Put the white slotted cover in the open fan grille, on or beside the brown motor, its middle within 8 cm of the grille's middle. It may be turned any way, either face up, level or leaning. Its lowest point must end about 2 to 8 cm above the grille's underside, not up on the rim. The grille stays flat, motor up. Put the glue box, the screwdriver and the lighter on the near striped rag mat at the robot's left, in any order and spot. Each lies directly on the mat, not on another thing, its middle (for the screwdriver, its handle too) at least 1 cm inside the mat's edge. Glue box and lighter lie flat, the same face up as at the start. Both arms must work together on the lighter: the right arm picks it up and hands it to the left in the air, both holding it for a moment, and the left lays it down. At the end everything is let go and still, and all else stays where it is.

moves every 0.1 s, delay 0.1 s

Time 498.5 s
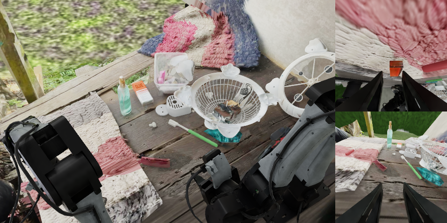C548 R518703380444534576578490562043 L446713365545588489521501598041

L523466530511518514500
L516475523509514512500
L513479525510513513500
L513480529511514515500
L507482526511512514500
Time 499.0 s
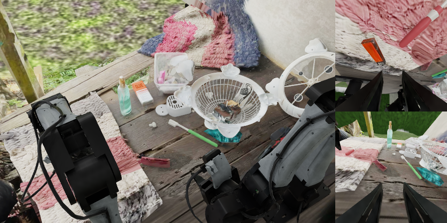C548 R518703380444534576578490562043 L456706373534593486541499591041

L511478533514514515500
L511476537515515516500
L506479532514512514500
L511477536515514515500
L513475537516515516500
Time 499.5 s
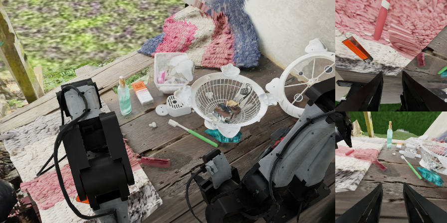C548 R518703380444534576578490562043 L465702381522597488558497582041

L507477533515511514500
L511475537517513514505
L513473539518515515505
L508475535516512514500
L513473538517515514500
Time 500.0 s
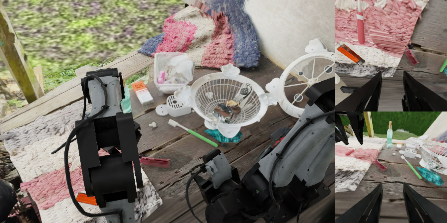C548 R518703380444534576578491562043 L472698389509599493570498571045

L514472540518516515500
L509474535516513513500
L513475539517515513500
L515476542517516514500
L510479537515513512500
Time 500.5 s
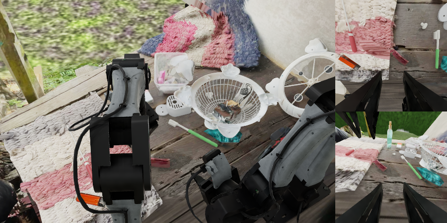C548 R518703380444534576578491562043 L479692398496600505583501556045

L512484544516515512500
L510489548516516512500
L509493557517518513500
L509495563519518512500
L506493554517515510500
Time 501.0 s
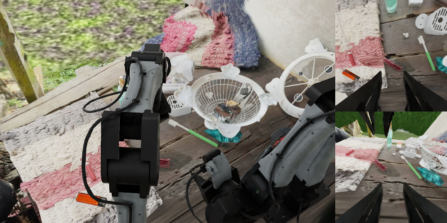C548 R518703380444534576578491562043 L485692410488598515592505540045

L502495554517513509506
L500496557518513508506
L501497559518513507500
L500500561518513506500
L498501562519512506500
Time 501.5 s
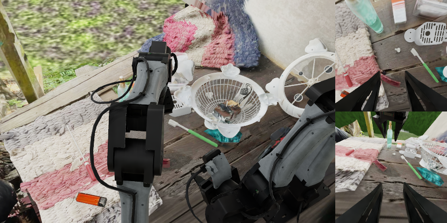C548 R518703380444534576578491562043 L485698422485596524596508528051

L496502564519512506500
L497496554517509505500
L495494554518509504500
L495492553518508504500
L496493554518508504500
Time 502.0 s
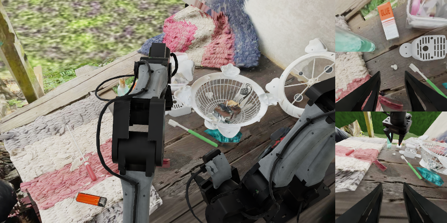C548 R518703380444534576578491562043 L485706436485593534598509517051

L497493551516508503500
L499492545515507503500
L499486537514506502500
L500484534514505502505
L500484533513505502505
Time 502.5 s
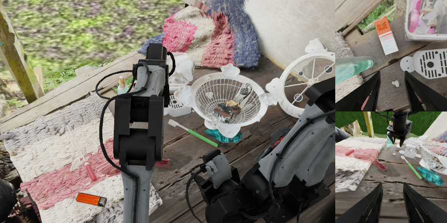C548 R518703380444534576578491562043 L483710444486591540599511511053

L500485533513504502500
L500486532513504501500
L500487530512504501500
L500485531513504501500
L499485532513503501500
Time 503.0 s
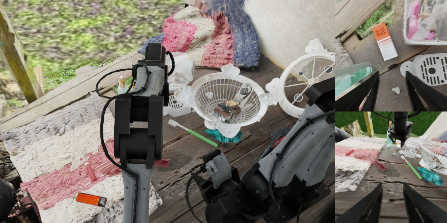C548 R518703380444534576578491562043 L483711447486590542599511509055

L500484529512503501500
L500482526512502501500
L501481523511502501500
L501481522511502501500
L501481522511502501500
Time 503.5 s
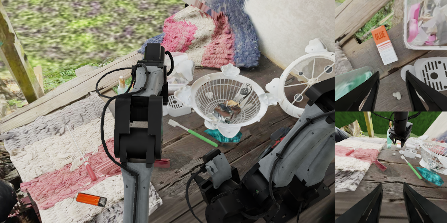C548 R518703380444534576578491562043 L483712449487589543599511508055

L501481522511502501500
L501482520510501501500
L500486515508501501500
L500492509505500501500
L500497504
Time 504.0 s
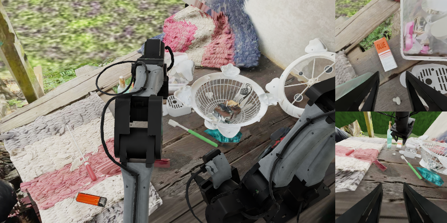C548 R518703380444534576578491562043 L483708455487585551599511507055

hold
hold
hold
hold
L499504500500498501500
L498507501500497501500
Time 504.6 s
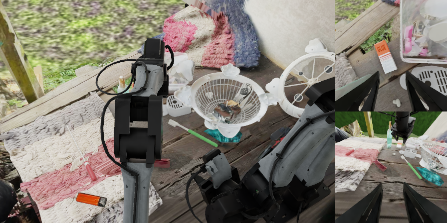C548 R518703380444534576578491562043 L483708455487584552599511507055

L495514503501494502500
L493523504501492502500
L492529504501490502500
L491532503500489502500
L493529501500490502500
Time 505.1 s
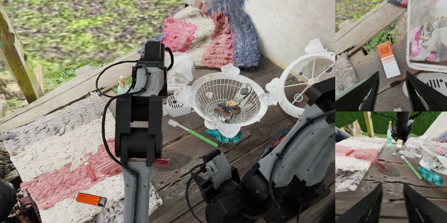C548 R518703380444534576578491562043 L480711458481582554598513514055

L495525501500491502500
L497518500500493502500
L499514499500495501500
L500510499500497501500
L501508498
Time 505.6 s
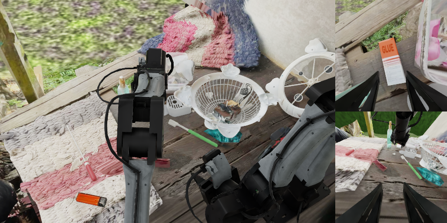C548 R518703380444534576578491562043 L478717458475581552596516521055

L501508497
L502509496
L502510496
L502510495
L501509496498499500460
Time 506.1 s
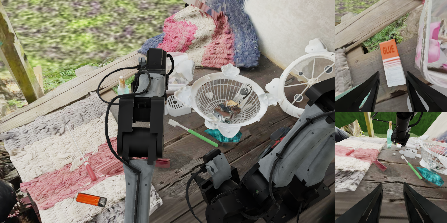C548 R518703380444534576578491562043 L478717459474581553596516523055

L500506497499499500460
L500502499500499500464
L500502499499500499468
L500502499499500499468
L500502499499500499468
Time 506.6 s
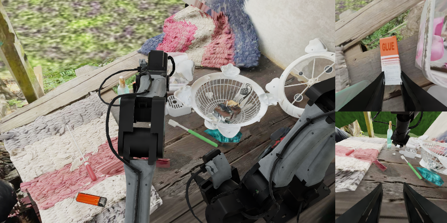C548 R518703380444534576578491562043 L478719458473581552596516524033

L500498497499501500490
L500494496
L500483492499504502490
L500473488500505504490
L500464485500506505490
L500456486501507506490
L500457494503506505490
L500460500504504503490
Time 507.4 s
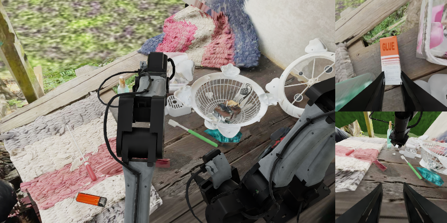C548 R518703380444534576578491562043 L478717453473582550596520519033

L500465503505503502490
L500469502504502502490
L500469503505502502490
L500469504505501502490
L500471504505501501490
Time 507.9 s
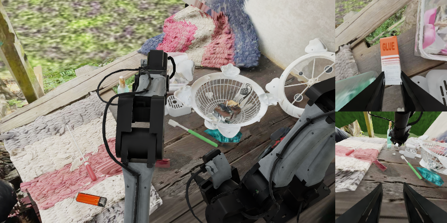C548 R518703380444534576578491562043 L478713453473582551596521517033

L500478503504500501490
L500489503
L500498502
L500501501
L500501502
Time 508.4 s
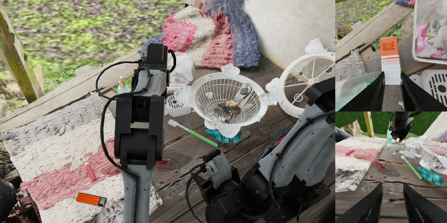C548 R518703380444534576578491562043 L478707453473580554596522517033

L500501502
L500502502
L500504500
L500505500
L500505500
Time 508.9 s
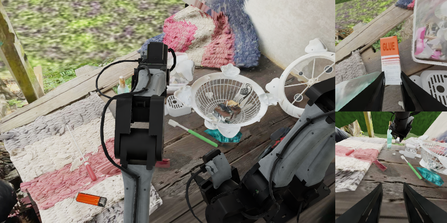C548 R518703380444534576578491562043 L478706454473579555596521517033

L500505500
L500505500
L501504496
L502503492
L505501480
L507496470
L509484465502500499490
L510472468506500498490
L510470469508499497490
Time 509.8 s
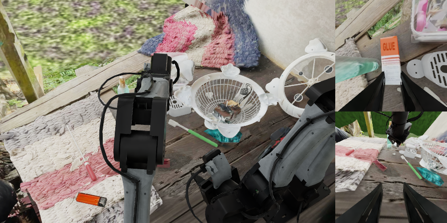C548 R518703380444534576578491562043 L481710441473582550596523514033

L509475467507499497490
L509481466505499498490
L509484465504498498490
L508485464504498498490
L506485463504498498490
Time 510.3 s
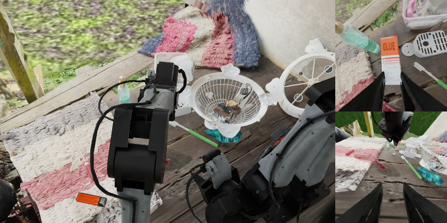C548 R518703380444534576578491562043 L485704428475581552597521514032

L498488463504496498490
L490491463504494498490
L480497465503492498490
L473501466503490498490
L475501476503491498490
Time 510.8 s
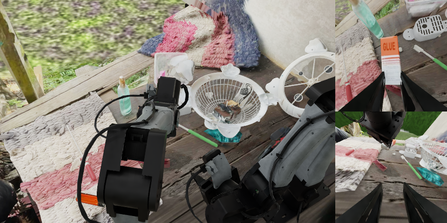C548 R518703380444534576578491562043 L484702411474581552596520518032

L469503478503490498490
L467504479503490498490
L464506476503490498490
L464507477503490497490
L469506480503492497490
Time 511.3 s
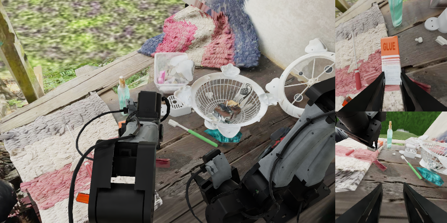C548 R518703380444534576578491562043 L470705401467582548593519531032

L475506484503494497490
L481505487503495497490
L490503492502498498490
L494505494502499498490
L496507495
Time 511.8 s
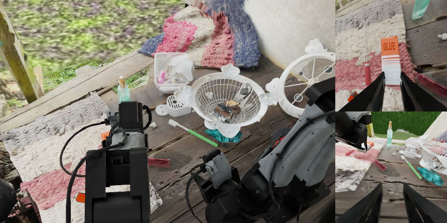C548 R518703380444534576578491562043 L463708397465582546591518538032

L495510494
L495510495
L496509497502500498490
L498510498
L499512497
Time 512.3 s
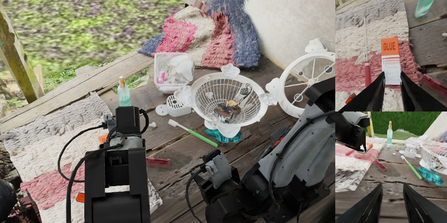C548 R518703380444534576578491562043 L461710396465581547590517539032

L500512497
L500511496
L500510496
L500509496499500499527
L500510495499500499527
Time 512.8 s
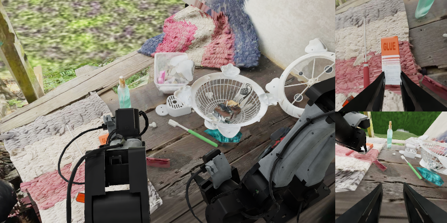C548 R518703380444534576578491562043 L461711396465580548590516539034

L500510495499500498523
L500509495
L500506497
L500502499
hold
